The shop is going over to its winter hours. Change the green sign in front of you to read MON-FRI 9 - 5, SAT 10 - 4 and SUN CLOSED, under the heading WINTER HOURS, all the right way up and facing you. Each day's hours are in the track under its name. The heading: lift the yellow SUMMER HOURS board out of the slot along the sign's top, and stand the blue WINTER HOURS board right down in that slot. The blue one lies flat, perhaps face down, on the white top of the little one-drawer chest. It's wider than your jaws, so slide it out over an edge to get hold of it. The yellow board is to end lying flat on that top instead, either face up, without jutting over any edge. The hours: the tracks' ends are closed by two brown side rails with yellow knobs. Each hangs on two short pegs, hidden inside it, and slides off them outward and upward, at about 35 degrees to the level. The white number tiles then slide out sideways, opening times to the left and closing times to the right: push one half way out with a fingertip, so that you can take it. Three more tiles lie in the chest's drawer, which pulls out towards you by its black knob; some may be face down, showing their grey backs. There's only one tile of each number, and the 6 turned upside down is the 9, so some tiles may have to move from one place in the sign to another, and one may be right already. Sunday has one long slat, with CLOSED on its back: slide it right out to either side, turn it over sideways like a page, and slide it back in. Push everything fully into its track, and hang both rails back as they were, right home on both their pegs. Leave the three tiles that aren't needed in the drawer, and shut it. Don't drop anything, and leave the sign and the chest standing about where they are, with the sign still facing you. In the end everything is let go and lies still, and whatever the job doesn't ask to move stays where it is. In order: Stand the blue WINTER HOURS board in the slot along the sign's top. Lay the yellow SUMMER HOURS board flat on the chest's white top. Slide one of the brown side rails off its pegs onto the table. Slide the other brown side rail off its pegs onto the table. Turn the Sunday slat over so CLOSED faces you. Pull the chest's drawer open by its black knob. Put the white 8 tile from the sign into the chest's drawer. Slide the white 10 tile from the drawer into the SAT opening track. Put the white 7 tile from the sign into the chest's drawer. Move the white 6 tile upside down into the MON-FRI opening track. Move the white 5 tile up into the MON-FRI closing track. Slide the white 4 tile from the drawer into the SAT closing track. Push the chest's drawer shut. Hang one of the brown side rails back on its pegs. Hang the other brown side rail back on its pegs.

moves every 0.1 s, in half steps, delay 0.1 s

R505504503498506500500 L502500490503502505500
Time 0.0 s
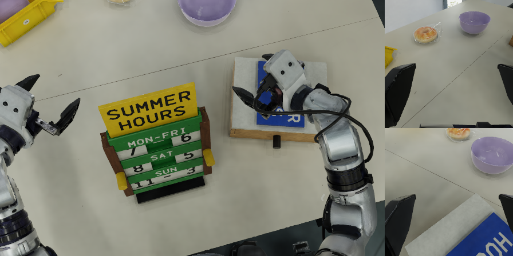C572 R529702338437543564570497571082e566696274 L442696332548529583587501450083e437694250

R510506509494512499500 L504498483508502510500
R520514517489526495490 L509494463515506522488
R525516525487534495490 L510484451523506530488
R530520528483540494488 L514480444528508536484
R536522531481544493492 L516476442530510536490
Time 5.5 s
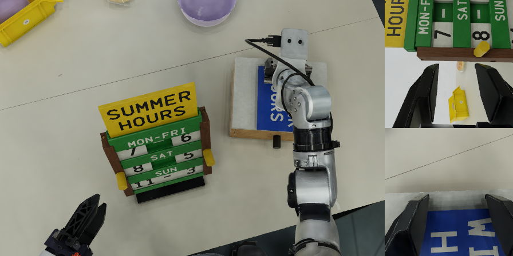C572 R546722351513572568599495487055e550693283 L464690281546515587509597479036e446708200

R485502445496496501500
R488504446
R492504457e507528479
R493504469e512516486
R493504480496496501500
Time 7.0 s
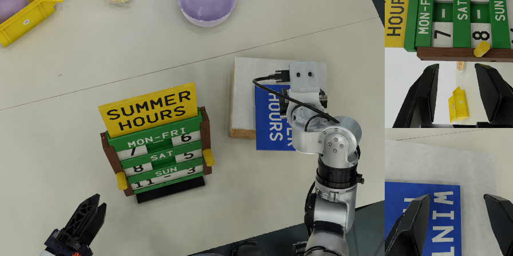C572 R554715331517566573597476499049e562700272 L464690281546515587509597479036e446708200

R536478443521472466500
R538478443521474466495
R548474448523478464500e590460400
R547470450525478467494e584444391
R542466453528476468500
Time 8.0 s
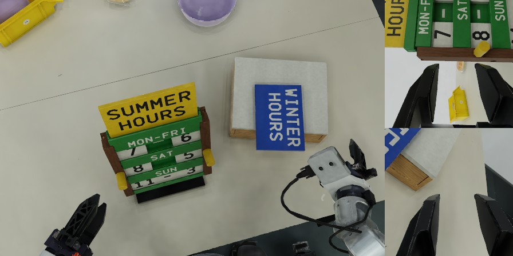C572 R573714305514539591567429520032e587684231 L464690281546515587509597479036e446708200

R506478468528472461500
R497490470526474461494
R490498473524476459500
R474508479523476458500
R465516483521476458500
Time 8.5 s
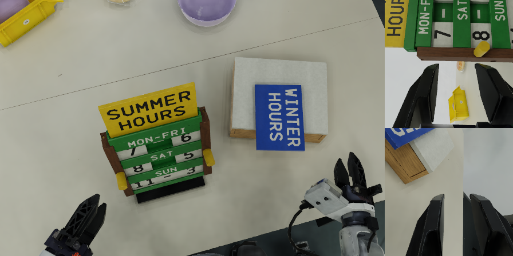C572 R571714299503520598542411517025e586679223 L464690281546515587509597479036e446708200

R450524492519478457500
R446530495517480457500
R466526494508488469500
R471524493507490473500
R472520497506492475500
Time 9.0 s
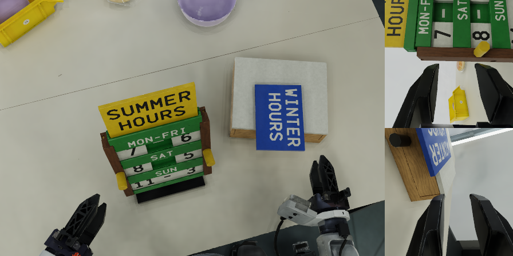C572 R561718300492510599519402512025e587686229 L464690281546515587509597479036e446708200

R465518502510490476500
R474520498505492479500
R484518496502496484500
R488512497503498488500
R490510498503498488500
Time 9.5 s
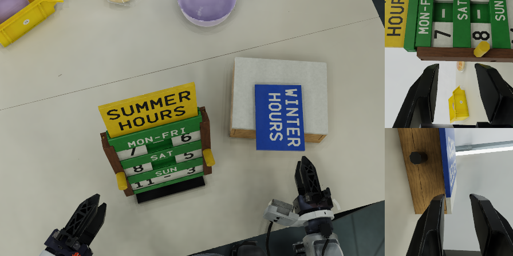C572 R554721301487506599507400507025e585691233 L464690281546515587509597479036e446708200

R490508498503496488500
R490508498503496488500
R490506500504498491500
R490506500504498491500
R495506497504500493500
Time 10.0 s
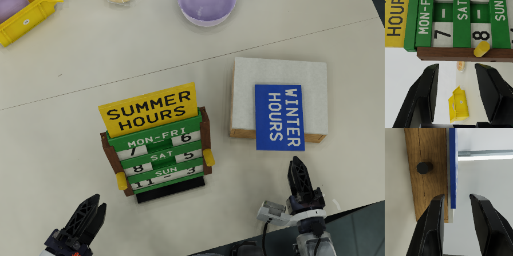C572 R551722302483505598501400505025e584694235 L464690281546515587509597479036e446708200

R499504496501500494500
R503500497
R504498499
R504496499
R504496499
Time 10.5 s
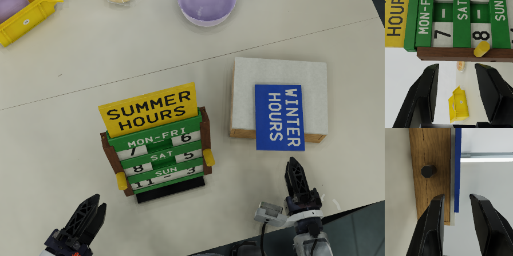C572 R550723302483505598500400505025e584695235 L464690281546515587509597479036e446708200

R504496499
R504496499
hold
hold
hold
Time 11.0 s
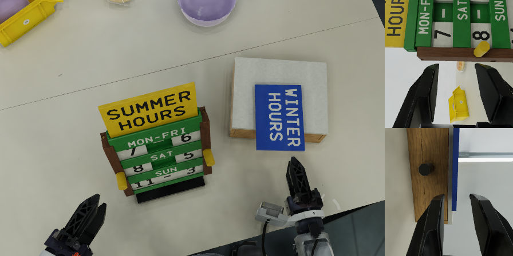C572 R551722302483504599499400504025e584695236 L464690281546515587509597479036e446708201

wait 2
R498500510 L502494500503502503500
R496502517500496500500 L504490499509504506500
R496506534500494500500 L506476499521510515500
R497512547498492500500 L509468498527514523500
R498512549498494500500 L509464498533514526500
R500512543 L511464498532514528500
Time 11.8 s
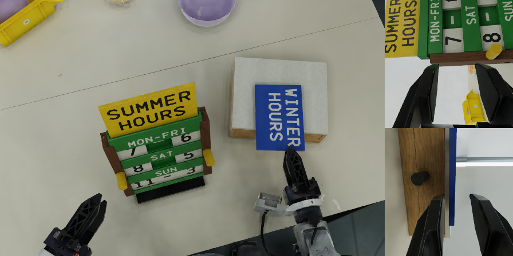C572 R549722309478502598499400502025e583696239 L466685281551507586497600493036e444708204

R500510533 L511464498532516528500
R501508529 L511466498532516528500
R502508517496502499495 L509466498533516526500
R502508509 L509468498533514526500
R503506503498500501476 L510470500533514526500
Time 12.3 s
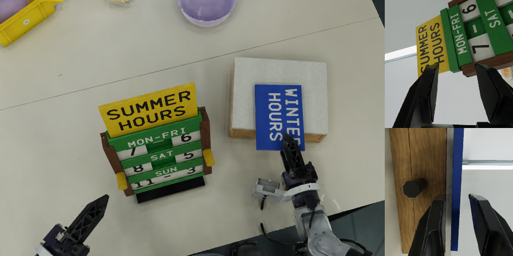C572 R549723314478504597498400503021e582697243 L469676281561497579478595521036e440707211

R503504503498500501479 L510470500533514526500
R503502503500500500491 L508472500532516528500
R504512501494502499495 L508474500532516528500
R504510501494502499495 L508476500533514526500
R504510501494502499495 L508476500533514526500
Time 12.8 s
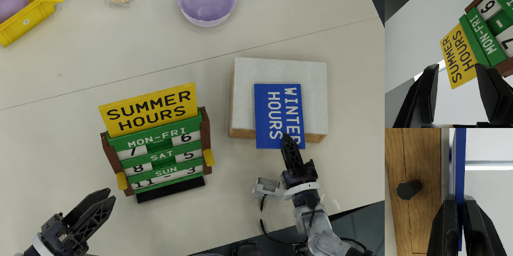C572 R549722314477501597499400501006e583696244 L473669280572491569464580548036e436705222

R503500497 L508478500530514528500
R503490495 L508480500530514528500
R504468493 L508482500531514526500
R502448490500500502495 L508482500533514526500
R507436489492498508495 L508484502531514526500
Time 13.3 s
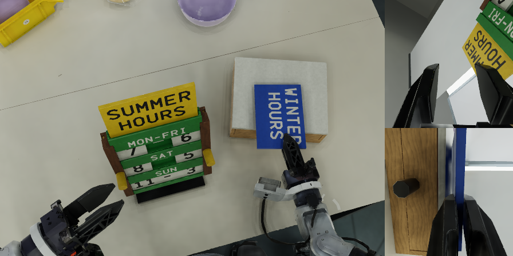C572 R549720313477507597497400507006e585692243 L476663279581491557457556571036e435702233

R510432492486498515495 L508486502530514528500
R510426494480494524495 L507490504530514528500
R507422498478494530495 L509490504530514528500
R504416499478492532495 L509492504528514527500
R501412502478492532495 L506492508530510528500
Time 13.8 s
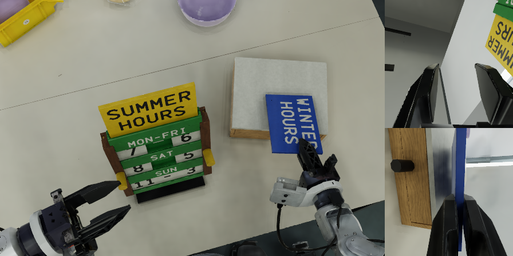C572 R555712309475529592509406533006e589677238 L479660278590495544459528587036e435696244

R499410504480490530495e498482448 L506490508532510528500
R500412502481488528495e496498456 L506490510533510526500
R500416498483486527495 L506492510533510526500
R503424495481486526495 L508492508535512527500e476476473
R500426492483486529495 L511492507536512529500e470468464
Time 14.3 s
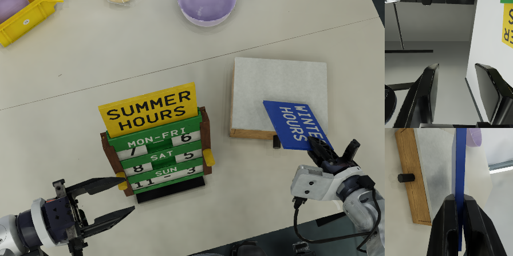C572 R555701306459545579523421557006e589673230 L481658278594504534466499594036e433691245

R498428491483486529495 L514490503537516527500
R495430488484484531495 L514488503535518525500
R492428490486484532495 L511488505535516525500
R485430486488482534495 L509490504532514522500
R481430485488480534495 L507488504529512517500
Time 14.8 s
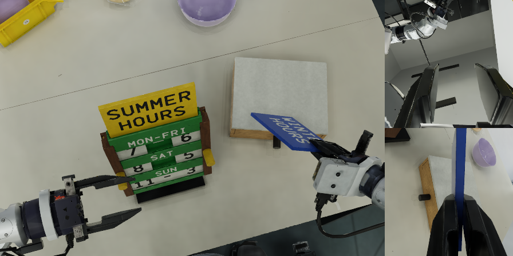C572 R552691302438549562528440575006e589672231 L484657277595518524482469593036e427683238

R477432484490478535495 L503490505518506509500
R475432486491478535495 L499490506510502502500
R471434485494478534495 L497492505e493478480
R469436482496476534495 L496492507e492472475
R463436481498474534495 L497490503
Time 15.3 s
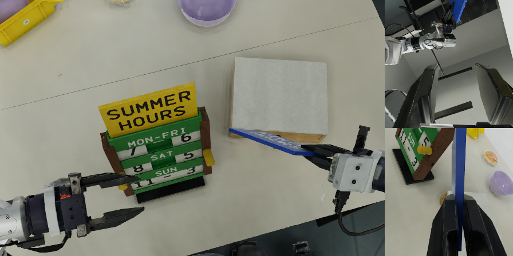C572 R545681296417539541523457587006e589671235 L484658277595522523487462592036e426678235

R462438480500474535495 L499486504
R456442479500474533495 L495490503
R452442478504474534495 L497494503e495474476
R446444477506472534495 Le494470472
R445444474506470534495
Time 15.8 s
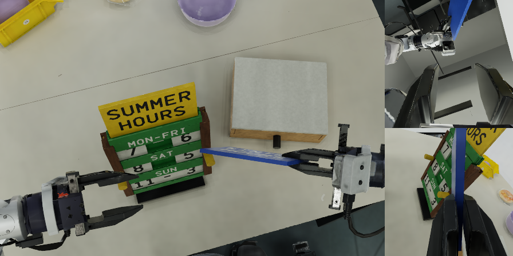C572 R535672291404519519510462592006e589670240 L484656278595521523486461591036e425675232

R443444474506470534495
R446446479507472532495e494496540
R464460489504484526495e495500530 Le499478479
R471466493503488521495 Le499476479
R473470493502490519495
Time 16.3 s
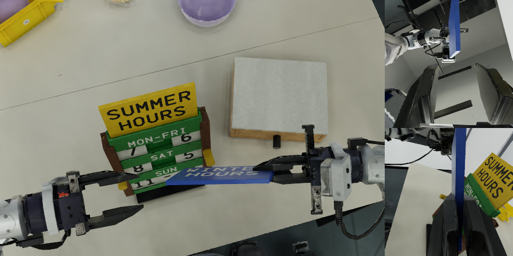C572 R524665285400502496496461592006e588669247 L484656278595521523486461591036e425672230

R471464493505488522495
R476468496504492519495
R487474503503498515495
R488476505501500513495 Le502480484
R488474505503500513495 Le502478484
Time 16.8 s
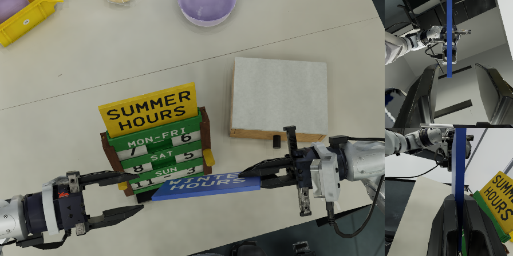C572 R519662283401494486489460591006e587666252 L484656278595520523486461591036e425670228

R487474503503498513495
R489474503503498515495
R489474503503498513495
R488474505503500513495
R494478509502504511495
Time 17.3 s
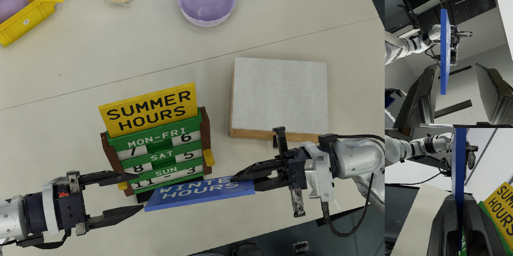C572 R515660281403490479485458590006e585662254 L485656278595520522486461591036e425668227

R498482510502506511495 Le502490492
R500482510502506509495 Le502490492
R500482510502506507495
R499482512502506507495
R500484510502508507495
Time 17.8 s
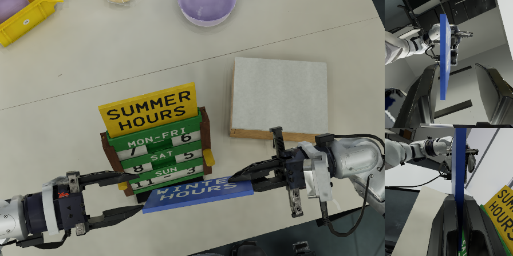C572 R515660281403488479485459590006e585661255 L485656278595520522487461591036e425667226

R500486510503506505495
R501492506
hold
hold
hold
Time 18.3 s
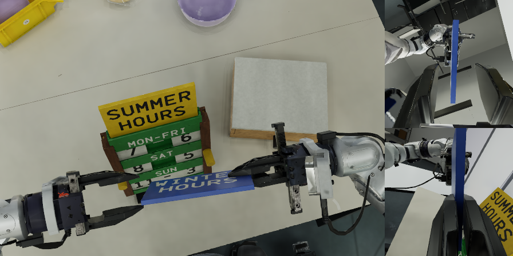C572 R515658283403487481489457590006e585660255 L485656278595520523486461591036e425667226

hold
L506500501
L514502501502498500500
L526504502502496500490
L534508502501496502490
L534506502501498502495
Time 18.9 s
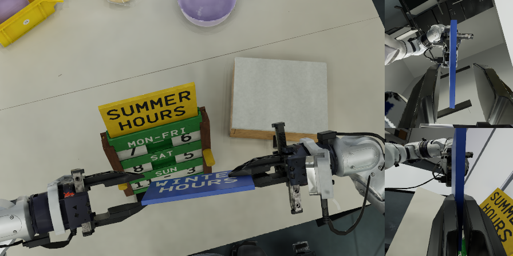C572 R515658283403486481489457590006e585660255 L488656278595519525484459590027e425667227

L522508501
L516510504
L515510506e501494504
L517508504e501494506
L514510503
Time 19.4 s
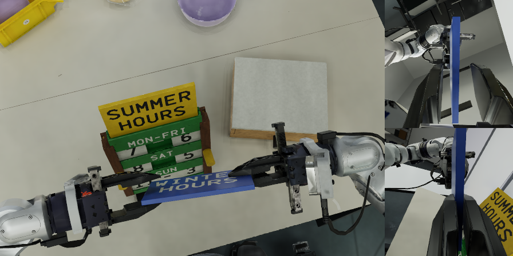C572 R515658283403487481489457590006e585660255 L492656279594520526484458589026e425667229

L516508502498500500493
L516508502500500500493
L514508501
L508506502
L504504501
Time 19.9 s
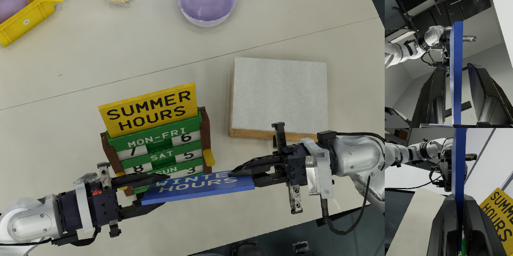C572 R515658283403487481489457590006e585660255 L495657280595519526483459590020e425667230

L502504500500500502481
L502504500500500502481
L502504500500500502493
L499502504500498500495
hold
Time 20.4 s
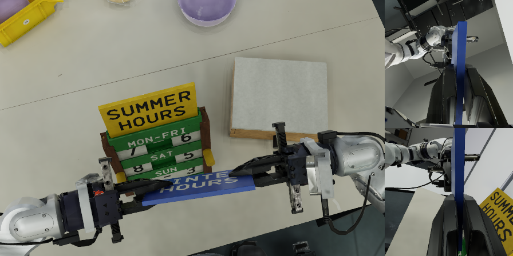C572 R515658283403487481489457590006e585660255 L495657279595519525484459590006e425667231

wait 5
R500498500500502502525
R500500500500502502525
R501502494502498499517 L501500496
R501504496 L504498493
L501498494
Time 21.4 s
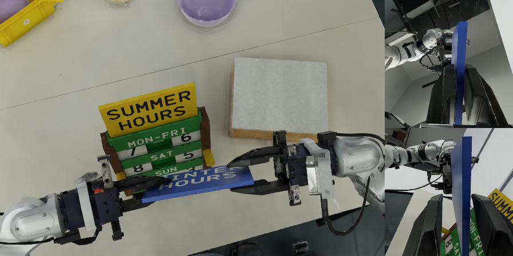C572 R515658282403486482489457590028e585661255 L495658281594520527483459589006e425667231

L501498494
L501496496
R507502504 L500496498
R514502503
R529504507
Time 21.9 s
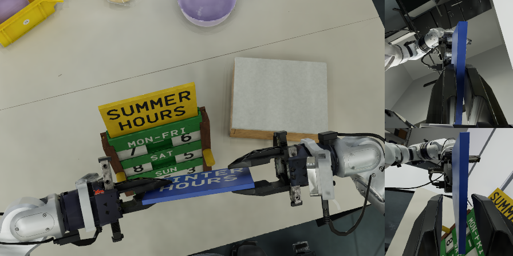C572 R516658283403487481489457589028e585662254 L495658280594520526484460590006e425667231

R543506510
R547506511
R543504510
R535502509
R529500507
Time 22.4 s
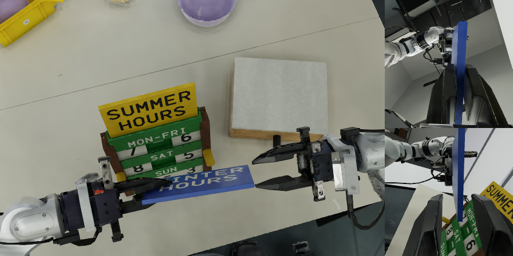C572 R525660285403487482489456589028e587666252 L495658280594520526483459590006e425667231

R521500505
R519498505
R517498504e502520499 Le501488494
R517498504e502522499 Le502488492
R516504504
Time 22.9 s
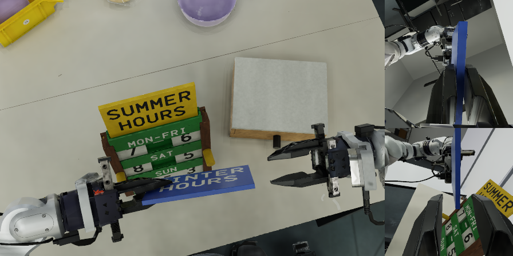C572 R529659286403485481490455589028e587668251 L495657280594520526484458589006e425666231

R512510503 L501506502
R508504502 L500502502
hold
hold
hold
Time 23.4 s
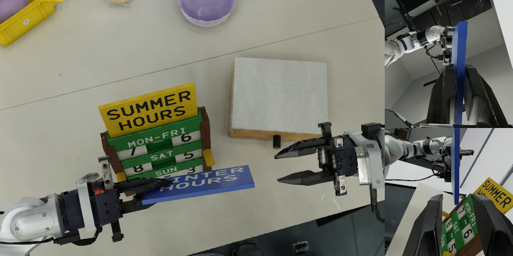C572 R531660286403486482489457589028e588670251 L495658280595520526484460590006e425666230

hold
hold
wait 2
L496490499
L492482498
L483460496
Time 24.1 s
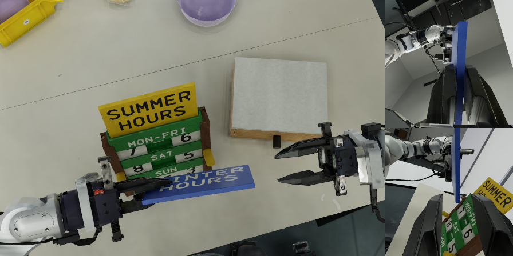C572 R531660286403486482489457590028e588670251 L494656280595519526484459590006e426664230

L475444494
L463418491
L455406489
L459418492
L466442498494498499496
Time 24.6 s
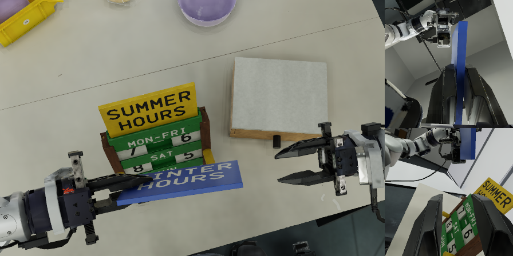C572 R531660286403486482489457590028e588670251 L488638276595518526485456588006e427660232

L478480507492498500496
L487496509494496501496
L494508509495498503496
L497506505
L497506505
